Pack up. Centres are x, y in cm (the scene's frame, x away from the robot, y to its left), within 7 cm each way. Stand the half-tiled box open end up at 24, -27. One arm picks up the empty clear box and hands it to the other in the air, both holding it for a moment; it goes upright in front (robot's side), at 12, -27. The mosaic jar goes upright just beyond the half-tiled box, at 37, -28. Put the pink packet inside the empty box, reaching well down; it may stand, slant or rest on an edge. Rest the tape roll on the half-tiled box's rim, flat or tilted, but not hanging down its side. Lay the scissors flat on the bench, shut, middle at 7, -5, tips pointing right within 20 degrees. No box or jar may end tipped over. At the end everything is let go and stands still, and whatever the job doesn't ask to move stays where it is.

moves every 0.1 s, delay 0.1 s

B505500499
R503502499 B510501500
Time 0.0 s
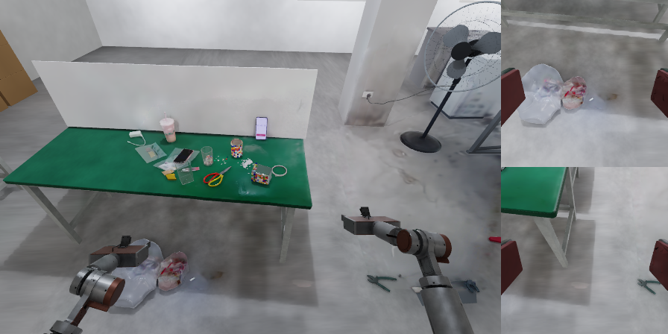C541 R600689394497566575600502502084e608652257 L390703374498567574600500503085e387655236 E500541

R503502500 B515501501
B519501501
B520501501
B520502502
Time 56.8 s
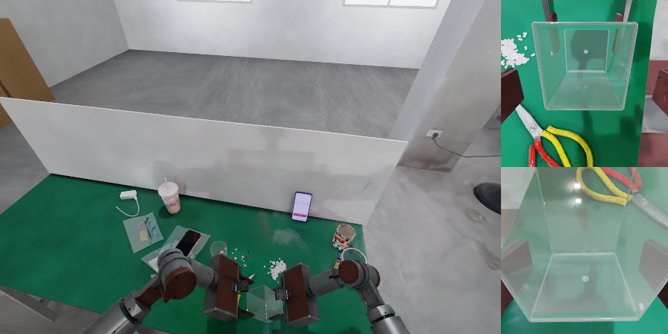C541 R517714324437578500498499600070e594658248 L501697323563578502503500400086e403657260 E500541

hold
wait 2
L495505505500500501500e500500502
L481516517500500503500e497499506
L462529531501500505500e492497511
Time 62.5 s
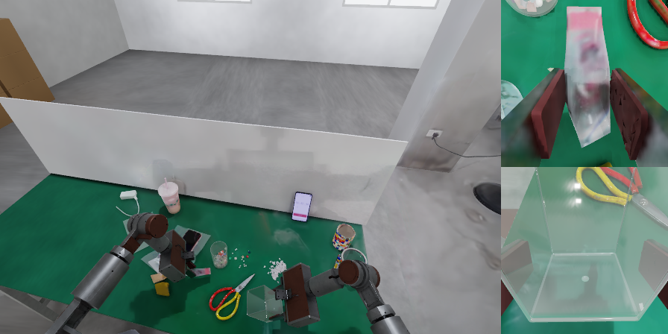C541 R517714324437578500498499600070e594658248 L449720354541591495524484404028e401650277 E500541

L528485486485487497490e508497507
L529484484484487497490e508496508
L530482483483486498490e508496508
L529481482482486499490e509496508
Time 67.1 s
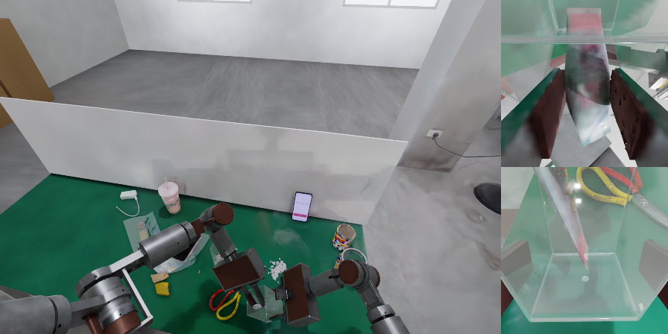C541 R517714324437578500498499600070e594658248 L508704321552563442578437501028e422631303 E500541

L502502501500500500514
L501500500500500500509
L500500500500500500505
hold
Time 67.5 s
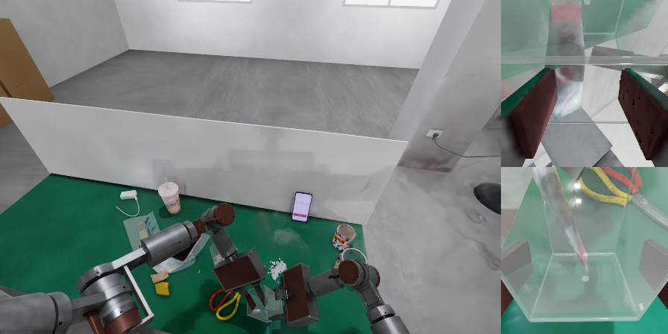C541 R517714324437578500498499600070e594658248 L508705321551563442578438501039e422630304 E500541

hold
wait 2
L496496500
L493491500
L490490500
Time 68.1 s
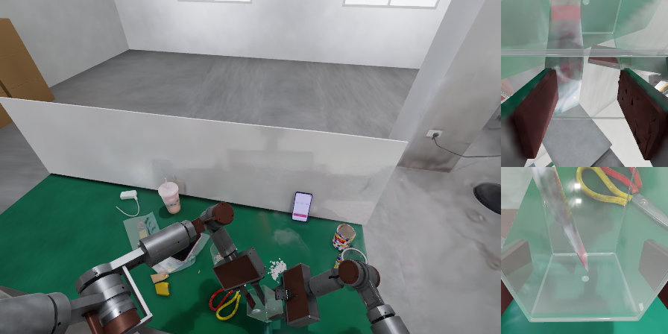C541 R517714324437578500498499600070e594658248 L507704322551564442578437501039e421630304 E500541

L490490500e480502503
L490491500e480500505
L490491500
L490490500
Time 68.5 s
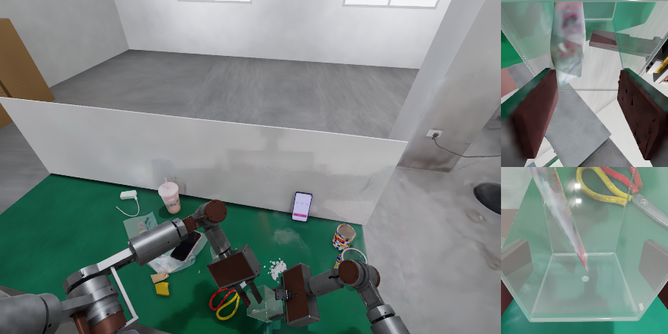C541 R517714324437578500498499600070e594658248 L503700321551563442578437501039e414631305 E500541

L494494500
L498499500
hold
hold
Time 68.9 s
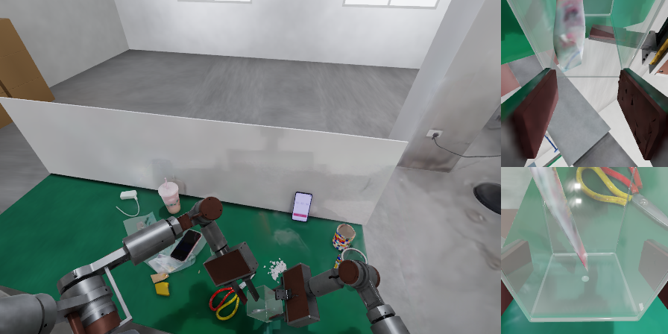C541 R517714324437578500498499600070e594658248 L502697322551564442578437501039e411632305 E500541

hold
R502501500499500501490e500500500
R505502500498502505490e500500497
R511504501497504510490e502501491
R518505502496506515490e503501488
R525505505497509518490e503500485
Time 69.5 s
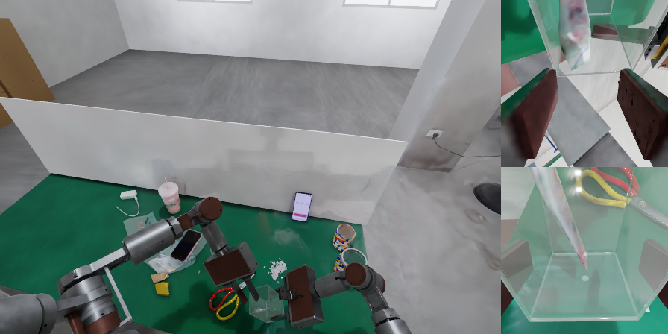C541 R519714324429570499501502600070e594658245 L502697322551564442578437501039e411632305 E500541

R535506508499514521490e504500481
R546506511501518521490e506500479
R560508513503522519490e507499479
R570509512506525517490e507499478
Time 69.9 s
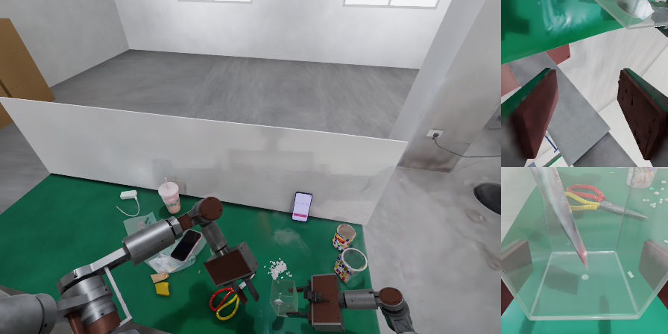C541 R536716328412545517522505597070e596658238 L502697322551564442578438501039e411632305 E500541

R579512508507528514490e507498479
R585513503507529510490e508498479
R581513497506527506490e508498482
R573513493506523503490e507498485
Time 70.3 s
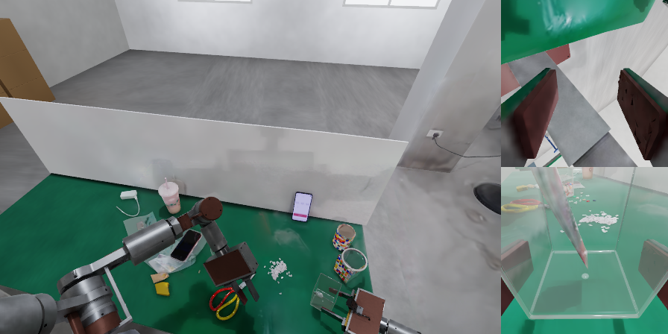C541 R569721332421525556558503581070e599657230 L502697322551564442578438501039e411632305 E500541

R557511491504518501490e505498489
R534506494502511500490e502499493
R513502498501504500490e501500497
R502501499
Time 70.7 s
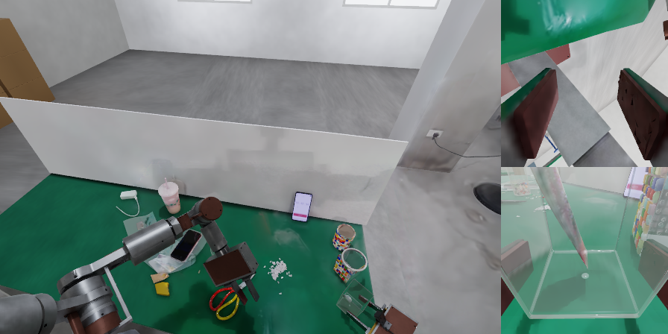C541 R590725330435521573575500566070e601657226 L502697322551564442578438501039e411632305 E500541

hold
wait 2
R500506500
R500512500
R500510501
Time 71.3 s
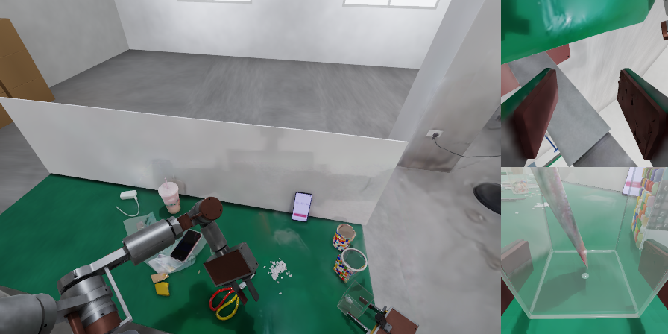C541 R590728329435521573575500566070e602657227 L502697322551564442578438501039e411632305 E500541

R501506501
R500505500
R500503500500500500515
R500501501500500500515
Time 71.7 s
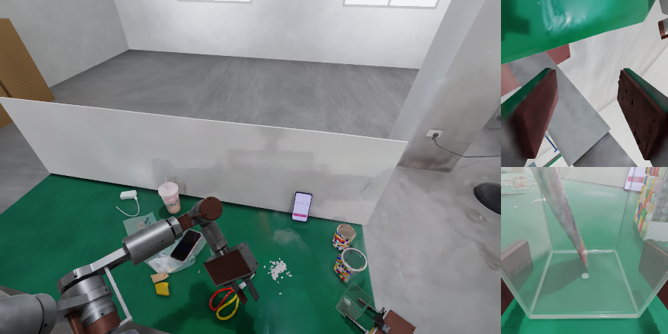C541 R590730329435520573575500566074e603657229 L502697322551564442578438501039e411632305 E500541

R500501501500500500510
R501500500
hold
hold
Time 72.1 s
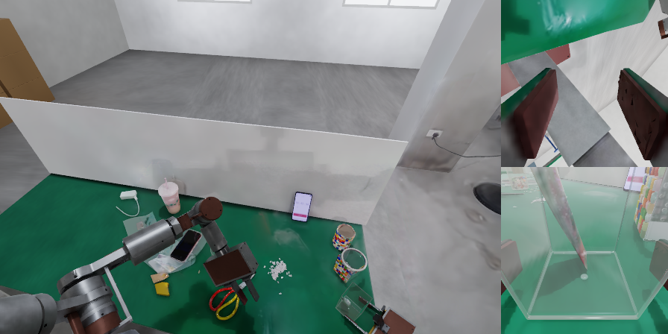C541 R590730329435520573575500566085e604657229 L502697322551564442578438501039e411632305 E500541

R503497496
R506493493
R507492491
R507491491
R507491491
